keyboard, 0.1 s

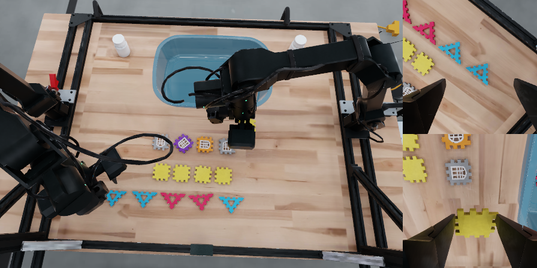R 113 654 250, 12 99 -5, 10 3 99, 44. L -239 630 70, 15 97 -20, -81 1 -58, 79. Camera 778, 0 95 32, 100 -1 0

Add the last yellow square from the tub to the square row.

R> f6 s12 q1 l1 x7
